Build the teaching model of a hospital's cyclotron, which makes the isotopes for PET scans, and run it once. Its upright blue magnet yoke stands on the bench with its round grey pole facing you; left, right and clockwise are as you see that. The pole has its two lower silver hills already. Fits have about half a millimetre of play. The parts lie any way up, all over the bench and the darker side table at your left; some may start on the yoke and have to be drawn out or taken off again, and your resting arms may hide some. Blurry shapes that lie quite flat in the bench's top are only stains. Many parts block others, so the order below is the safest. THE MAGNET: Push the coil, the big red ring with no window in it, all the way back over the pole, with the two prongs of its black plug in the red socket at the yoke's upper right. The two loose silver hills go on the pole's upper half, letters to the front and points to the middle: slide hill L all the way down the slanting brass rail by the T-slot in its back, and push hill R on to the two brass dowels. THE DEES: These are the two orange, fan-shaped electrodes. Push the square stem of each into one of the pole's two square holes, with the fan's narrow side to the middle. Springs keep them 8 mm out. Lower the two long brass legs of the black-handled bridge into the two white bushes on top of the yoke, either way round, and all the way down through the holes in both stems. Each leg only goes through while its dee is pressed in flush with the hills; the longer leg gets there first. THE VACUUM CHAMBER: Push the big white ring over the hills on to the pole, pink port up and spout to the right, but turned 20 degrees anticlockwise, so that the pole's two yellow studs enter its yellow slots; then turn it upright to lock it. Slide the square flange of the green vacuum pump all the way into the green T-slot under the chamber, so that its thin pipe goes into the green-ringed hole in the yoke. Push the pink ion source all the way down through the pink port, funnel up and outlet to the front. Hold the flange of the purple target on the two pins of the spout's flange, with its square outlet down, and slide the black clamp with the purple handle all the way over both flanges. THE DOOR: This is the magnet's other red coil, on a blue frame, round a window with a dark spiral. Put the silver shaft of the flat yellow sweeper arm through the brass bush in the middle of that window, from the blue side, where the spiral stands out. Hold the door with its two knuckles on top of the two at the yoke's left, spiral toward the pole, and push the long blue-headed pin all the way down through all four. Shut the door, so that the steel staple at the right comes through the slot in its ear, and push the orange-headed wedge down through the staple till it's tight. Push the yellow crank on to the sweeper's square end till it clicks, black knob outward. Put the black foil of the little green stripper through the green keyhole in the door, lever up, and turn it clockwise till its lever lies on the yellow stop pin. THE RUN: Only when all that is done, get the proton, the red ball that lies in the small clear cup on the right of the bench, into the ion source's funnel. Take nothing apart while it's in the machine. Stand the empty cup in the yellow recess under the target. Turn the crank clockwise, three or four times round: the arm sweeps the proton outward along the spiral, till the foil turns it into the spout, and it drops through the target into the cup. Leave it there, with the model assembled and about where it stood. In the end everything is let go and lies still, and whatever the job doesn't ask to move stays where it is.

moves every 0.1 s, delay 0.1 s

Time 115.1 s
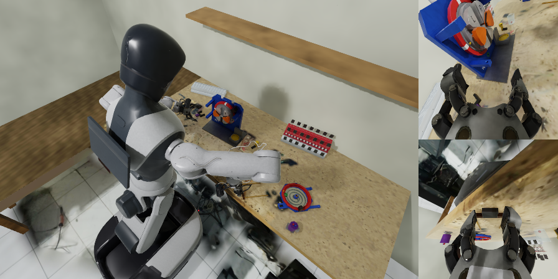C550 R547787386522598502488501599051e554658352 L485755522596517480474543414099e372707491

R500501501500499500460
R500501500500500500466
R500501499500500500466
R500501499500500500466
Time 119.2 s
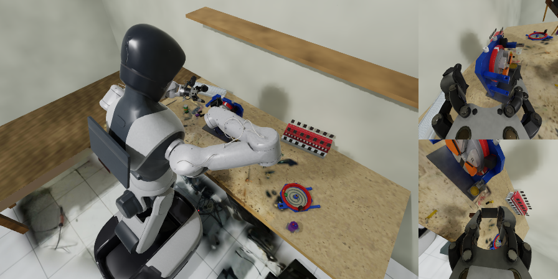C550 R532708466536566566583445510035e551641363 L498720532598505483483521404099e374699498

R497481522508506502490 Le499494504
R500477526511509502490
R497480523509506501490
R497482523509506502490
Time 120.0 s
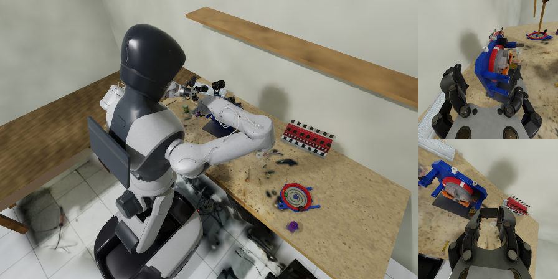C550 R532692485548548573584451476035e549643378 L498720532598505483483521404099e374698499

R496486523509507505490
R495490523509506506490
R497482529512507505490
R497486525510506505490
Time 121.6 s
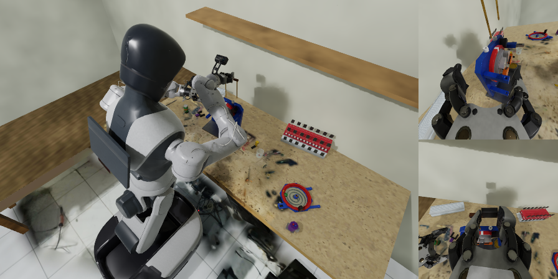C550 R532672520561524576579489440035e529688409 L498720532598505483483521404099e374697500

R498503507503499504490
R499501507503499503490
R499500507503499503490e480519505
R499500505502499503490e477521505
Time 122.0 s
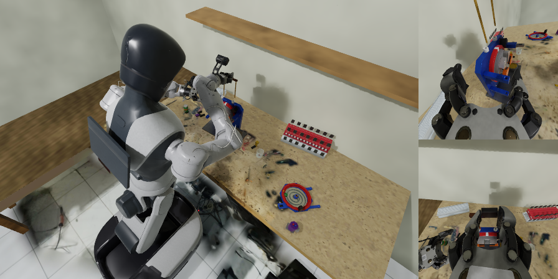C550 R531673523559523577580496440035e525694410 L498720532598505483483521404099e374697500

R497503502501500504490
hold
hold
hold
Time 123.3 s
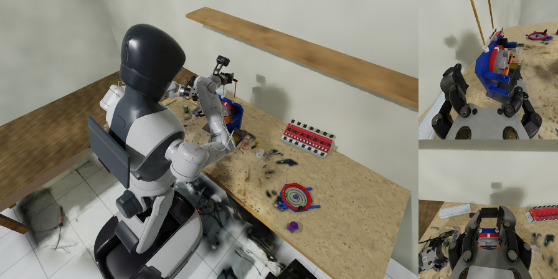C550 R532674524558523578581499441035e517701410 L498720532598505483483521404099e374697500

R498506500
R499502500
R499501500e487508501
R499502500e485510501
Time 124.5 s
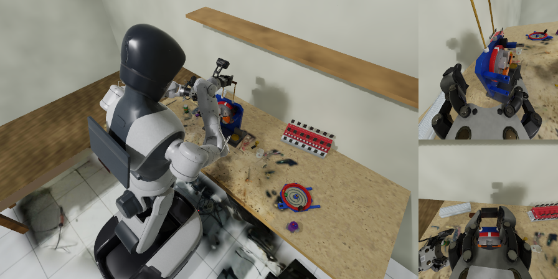C550 R531678524557524578581499441035e510707410 L498720532598505483483521404099e374697500

hold
R499503500
R499507500
R500509500
R500509500
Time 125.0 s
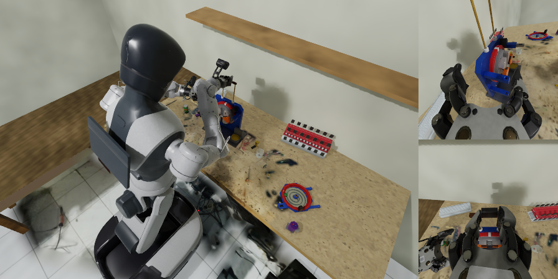C550 R531679524557523579581499441035e509708410 L498720532598505483483521404099e374697500

R500506500
R500505500
R500505500e493505499
R500506500e492505499
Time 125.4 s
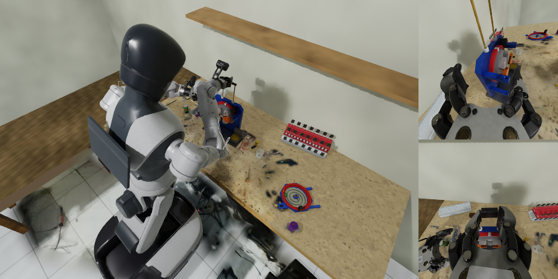C550 R531681524557523579581499441035e509709409 L498720532598505483483521404099e374697500

R499505500
R500504500
R500504500
R500503500
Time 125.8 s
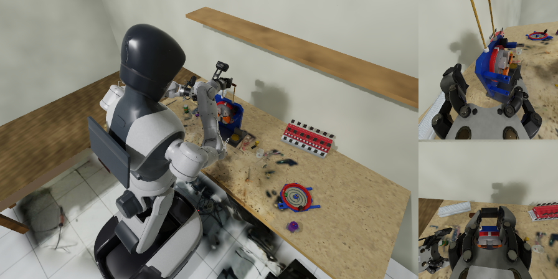C550 R531682524557523579581499441035e507710409 L498720532598505483483521404099e374697500

R500502500
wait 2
R500505500
R500508501
R500506500
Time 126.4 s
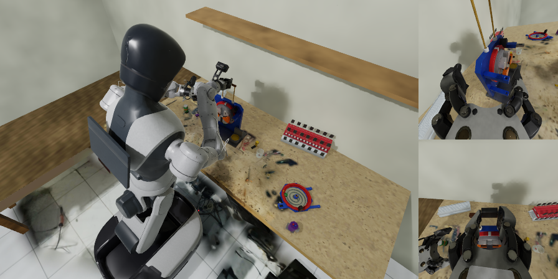C550 R531684524557523579581499441035e507711408 L498720532598505483483521404099e374697500

R500507500
R500507500
R500507500
R500508500
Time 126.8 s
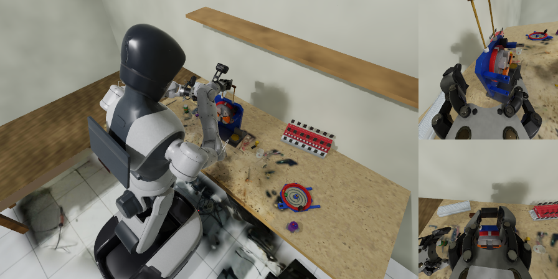C550 R531686524557523579581499441035e506712408 L498720532598505483483521404099e374697500

R500509500
R500508500
R500505500
R500503500
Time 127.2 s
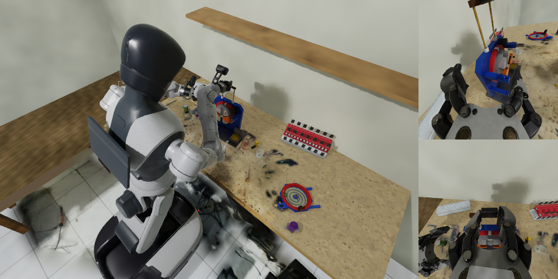C550 R531688524557523579581499441035e506713407 L498720532598505483483521404099e374697500

hold
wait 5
L496500487503494495500
L493500474505489491500
L492509461503489492495
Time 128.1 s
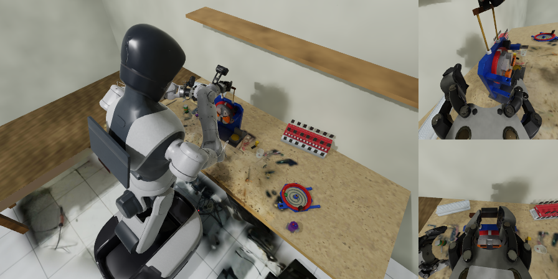C550 R531688524557524579581499441035e506713407 L497718530600499491492526404099e371698498

L494510461502487492495
L498511462500486492490
L502512462498485493493
L506514464497485494490
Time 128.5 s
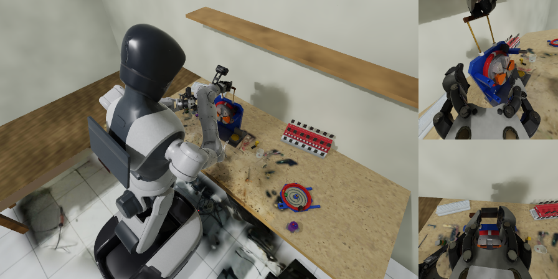C550 R531688524557524579581499441035e506713407 L496721518599488510513530405093e363703490

L508515464496485494493
R500506500 L510517469494484495493
R500512500 L512518470493485495500
R500516500 L515520475493484496492e526531458
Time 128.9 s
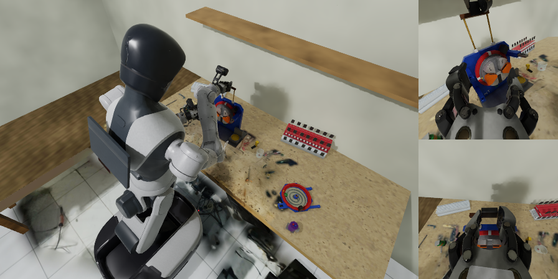C550 R531690524557523579581499441035e506713406 L499727505590480538542523412081e368716476

R500516500e492508494 L516523479493484497494e532529455
R500516500500500499490e491508494 L517526484492484497500
R500516500 L519528489492484498500
R500514500 L519526494492486498500
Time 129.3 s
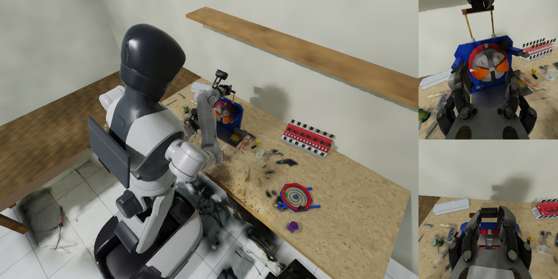C550 R531696524557523579581499441035e503716404 L506736498577480561563512423075e381726460

R500512500 L516521499494489498500e536508464
R500510499 L513517503495491499500e530504468
R500506499 L506512502496494500500
L505508503497496500500
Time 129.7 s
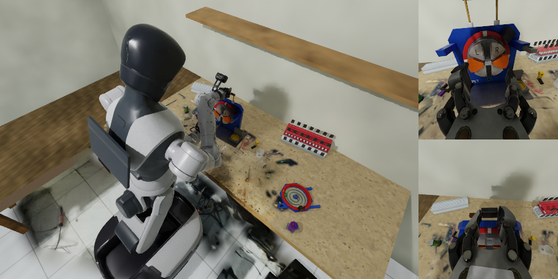C550 R531700524557523579581499441035e502718402 L512744497567484573574505433075e395730447

L505507506498496499500
L507505506498496499500e517499485
L506504506498496499500e515499484
L504506505498496499500
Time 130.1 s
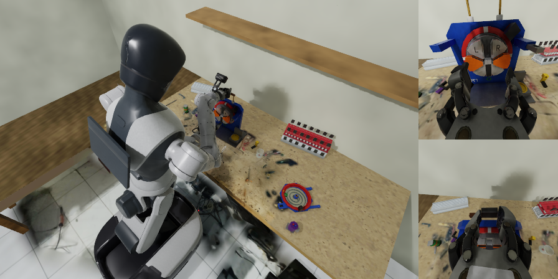C550 R531701524557523579581499441035e502718402 L514745499563485577578502437075e400730443

L503507504498497500500
L505504504498498499500
L504503504498497499500
L503502502
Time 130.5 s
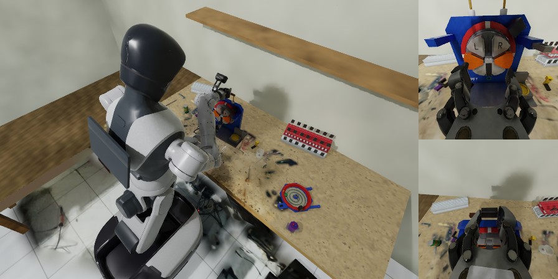C550 R531701524557523579581499441035e502718402 L516748501559486580580500440075e405729441

hold
hold
hold
L503500504
L505499508
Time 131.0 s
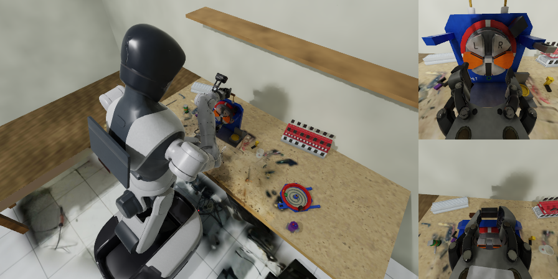C550 R531701524557523579581499441035e502718402 L516748501558487580581499441075e407729440

L507499510
L507500509
L507499509
L507499509
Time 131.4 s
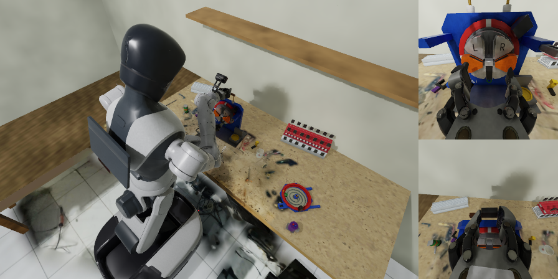C550 R531701524557523579581499441035e502718402 L519748505558487581581499442075e409728442

L507499508
L506499507
L505499505
L505500505
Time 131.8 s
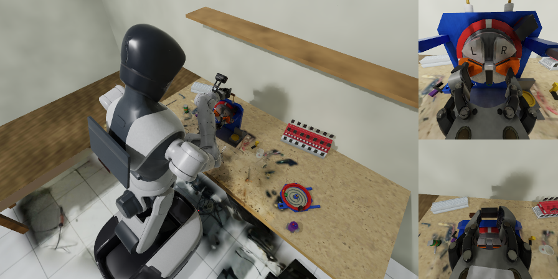C550 R531701524557523579581499441035e502718402 L521748508558487581581499442075e412727444

L505500506
L505500507
L503499505
L501499503
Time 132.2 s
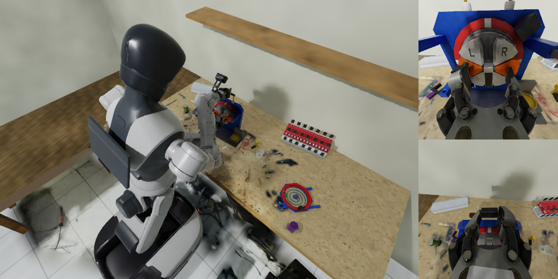C550 R531701524557523579581499441035e502718402 L523748510558487580581499441075e414727445

hold
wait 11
R500503500
R500505500
R500506500
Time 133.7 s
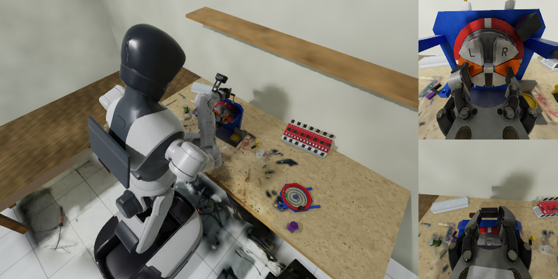C550 R531701524557523579581499441035e502718402 L523748510558487580581499441075e414727446

R500507500
R500508500
R501508500
R500505500
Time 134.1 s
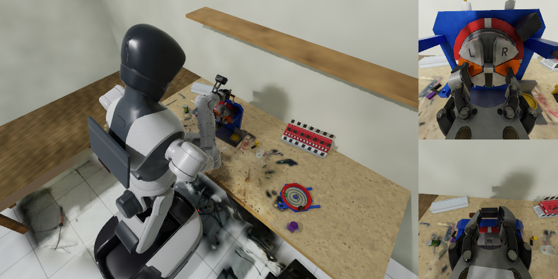C550 R531704524557523579581499441035e501719401 L523748510558487580581499441075e414727446

hold
hold
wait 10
R500503500
R500506500
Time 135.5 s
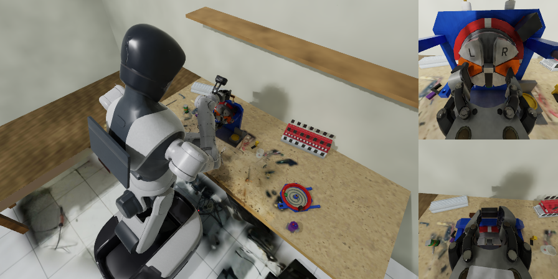C550 R531705524557523579581499441035e501719401 L523748510558487580581499441075e414727446

R500508500
R501509500
R501509500
R500508500
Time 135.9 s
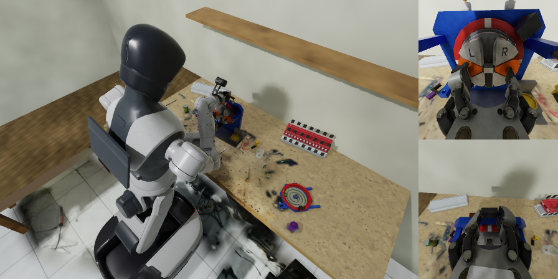C550 R531708524557523579581499441035e500720400 L523748510558487580581499441075e414727446

R500504500
R500505500
R500508500
R500508499
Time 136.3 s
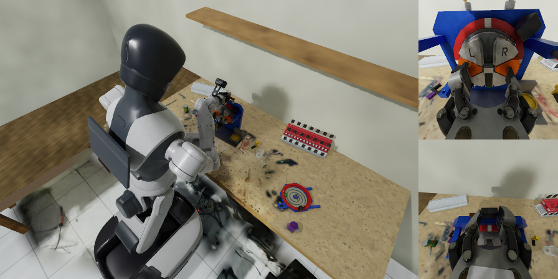C550 R531710524558522579581498441035e500721399 L523748510558487580581499441075e414727446

R500506500
R500507500
R500506500
R500502500
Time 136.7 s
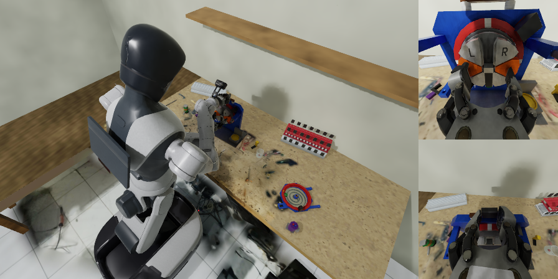C550 R531712524558522579581498441035e499721399 L523748510558487580581499441075e414727446

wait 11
R500501500500500500514
R500501500500500500511
R500501499500500500509
R501497499
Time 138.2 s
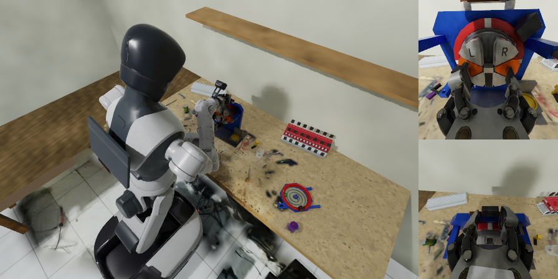C550 R530713524557523579581499442044e499721399 L523748510558487580581499441075e414727445

R501497500
R501497500
R501497500
R501497500
R501498500
R501498500
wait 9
R495495494 L492501489
R490491487 L483503477
R486491485 L479508470
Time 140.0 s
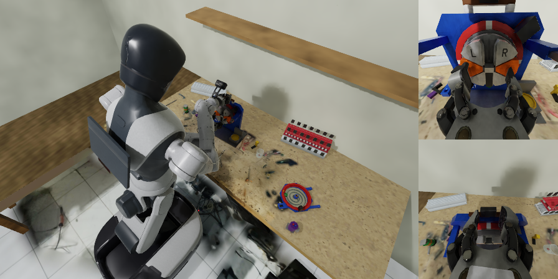C550 R530711522558523578581499441045e500722398 L521747508558486581581499442075e412727444

R485493484500498502500 L473508485498502497492
R485494483500498503500 L467506500496503494492
R487495485500498502500e492508490 L466506507495501495495
R488506488499496505517e489509488 L467505508495499495494
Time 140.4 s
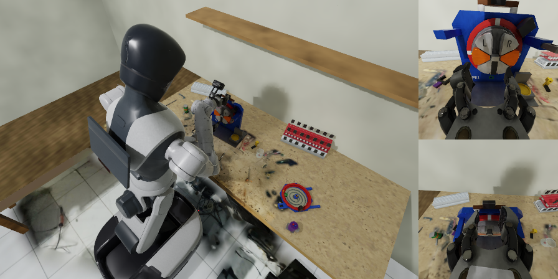C550 R525707515556524580582501442045e500724393 L510750504559486580579492440068e401729440

R488516488499494510517 L467503511494498494495
R489518488499494510510 L466504513494497494500
R491519488498495509519 L466502512494496494495e480499486
R490520489498495510517 L465503512493496494500e480498485
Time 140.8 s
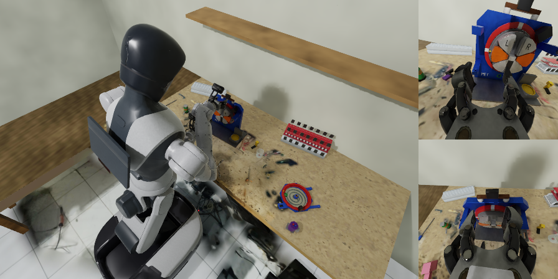C550 R520711511546530583585510449064e497728388 L497750508555488582580480443062e391730437

R490519490499495509510 L465503512493496494500
R490518488499496509511 L465502512493496494500
R488518487499496510509 L465502512493495493500
R488517488498495510506 L465502511493495494500
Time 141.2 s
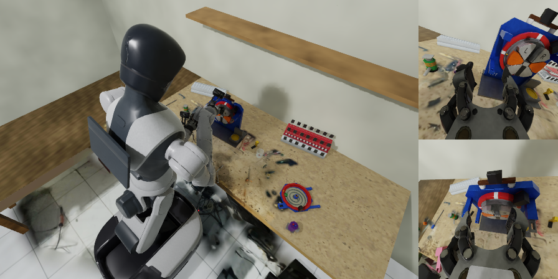C550 R516718506536537586587521455083e495730382 L483750514549491587580466451059e384729433

R488516487498495510515 L465501511492495494493
R487514486499496510514 L464501511492495493493
R486514486499496510508 L466501510493495494500
R486516487498496510500 L465501509492495494500
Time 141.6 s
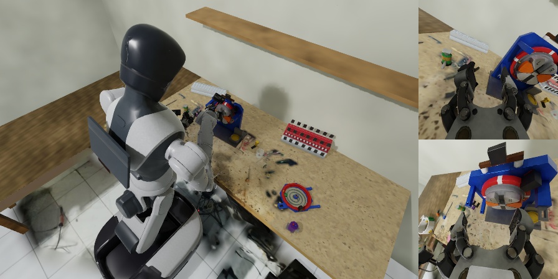C550 R511723501524543587586533460099e492732377 L470750519542496591579453461053e377727428

R487516487498497510500 L465500509491495493500
R487515487498497509500 L465500509492495494500
R487516487498497509500e497503485 L465500509491495493494
R488518487498498509500e497502484 L464500509490494493494e491491481
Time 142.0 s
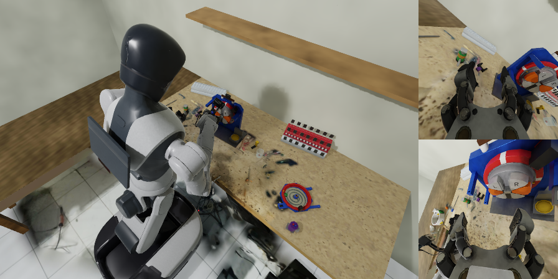C550 R506728496513547587582544464099e490733371 L456750523535504594576441474051e371724424

R490518488498498508500 L466499508492494494500e493491482
R494511493499499505500 L466500508491494493500
R498504497 L465500508490494493500
L468498507491494494500
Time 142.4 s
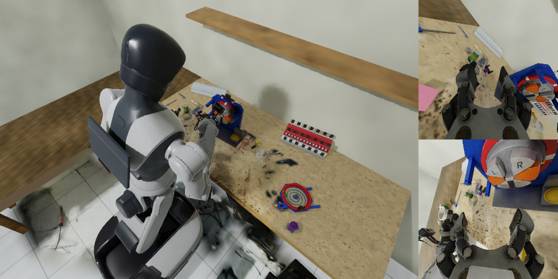C550 R503733493507549587579551464099e488734367 L442750527528514595571430489047e367721418

L468499507491494494495
L465499508490494493495
L470499506491494494500
L470499506491494494495e501494488
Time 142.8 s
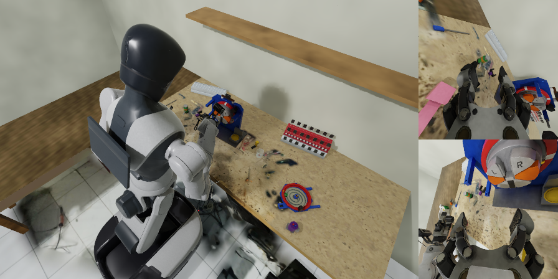C550 R503733493507549587579551464099e488734367 L429749530522525594563423505042e365718413

L467500507489494493500
L470499507492494495500
L471497507492494495500
L468500507488493493500
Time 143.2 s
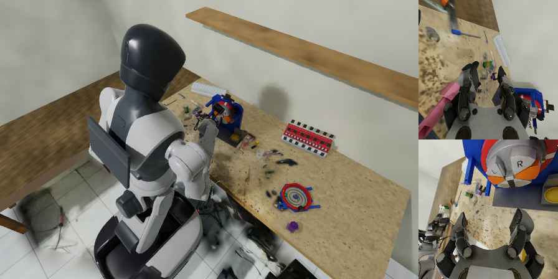C550 R503733493507549587578551464099e488734367 L418749533517536592555419521038e365716410

L474497506492494495500
L474497507492494494494
L469500508488493492494
L476496508493495495500
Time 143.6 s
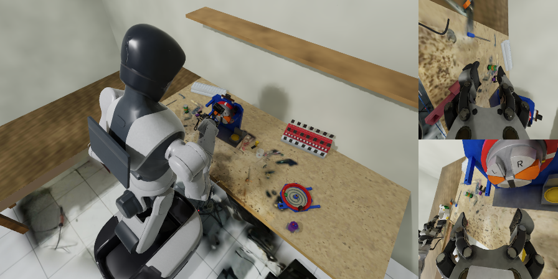C550 R503733493507549587578551464099e488734367 L406750535514549586544419539035e365716410

L476496509492495495500
L470500509487493493500
L478494510494495496500e507508510
L480495510493495496500e507509514
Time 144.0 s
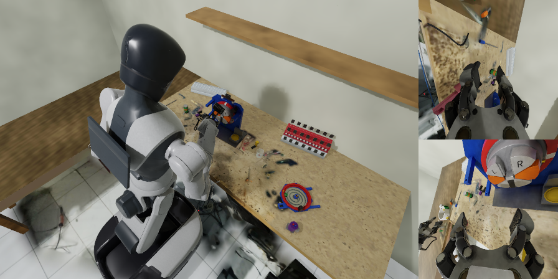C550 R503733493507549587578551464099e488734367 L396749539511560579533423554033e366718414

L472501509487492493500
L467498515487490492500
L468498516487491493500
L465505512482491494500e414453554
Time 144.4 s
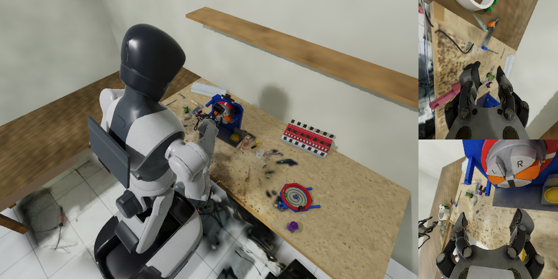C550 R503733493507549587578551464099e488734367 L387748543511569571519428567033e361719423

L460508512478489494500e425450558
L458509515476488493500e439451561
L458509517475487493500e453453562
L460508520476486494500e467459560
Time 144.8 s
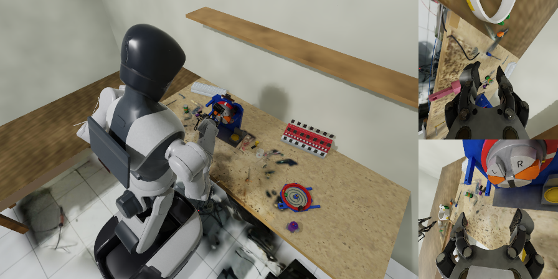C550 R503733493507549587578551464099e488734367 L378750547512581557505442582033e341707439

L464506521478486495500e479465557
L470507521481487497500e488469552
L476508520484489498500
L482511517485489499500
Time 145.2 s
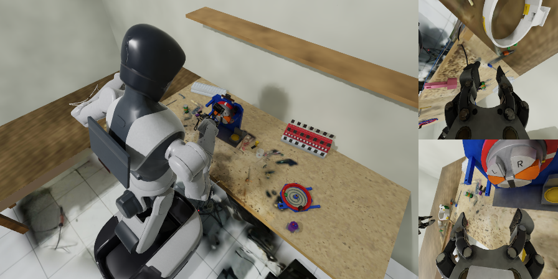C550 R503733493507549587578551464099e488734367 L365753555511594532484470594033e333694459

L484512517486489500500e501465546
L491508511491494500500e498466532
L488509506492495503500
L491513504490492503500
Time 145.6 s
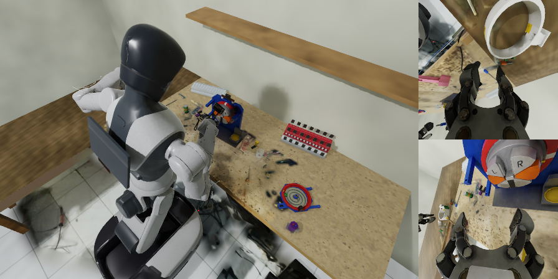C550 R503733493507549587578551464099e488734367 L361757561509598517472486595033e334683475

L492511507491493503500e511473532
L495506506495496502500e507476522
L493506502496497504500
L496508501496496503500
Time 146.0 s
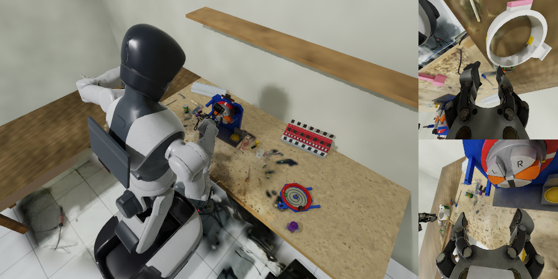C550 R503733493507549587578551464099e488734367 L359761563506600508464495593033e337675485

L497507502496496503500
L498506502496496503500e511501512
L499506502496496503500e511506510
L498506503496496503500
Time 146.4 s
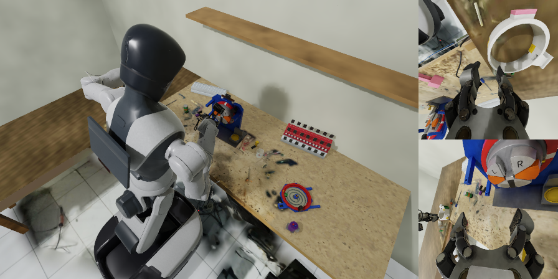C550 R503733493507549587578551464099e488734367 L358764563502600502458499591033e341675489

L501504502497498500500
L502502501
hold
L499502498
